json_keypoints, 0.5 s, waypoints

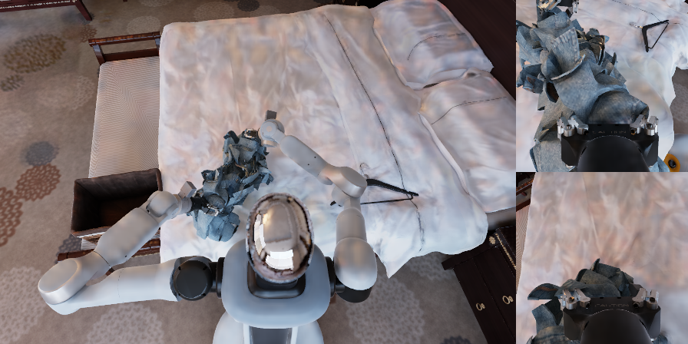R 723 64 225, 52 25 -81, -6 -94 -33, 79. L 376 211 234, 38 -53 -75, -77 -63 5, 82. Camera -193 34 1417, 52 1 -86, 0 -100 -1
{"right": {"points": [659.6, 33.2, 322.2, 725.3, 110.3, 241.0, 719.8, 17.1, 208.3]}, "left": {"points": [329.8, 275.5, 324.5, 336.5, 179.1, 237.0, 415.5, 243.7, 231.5]}}

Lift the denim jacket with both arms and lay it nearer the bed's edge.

{"right": {"points": [645.1, 18.3, 444.3, 711.7, 76.6, 358.2, 708.7, 21.9, 338.5]}, "left": {"points": [332.1, 277.5, 435.8, 352.1, 189.1, 351.3, 402.1, 225.4, 347.8]}}
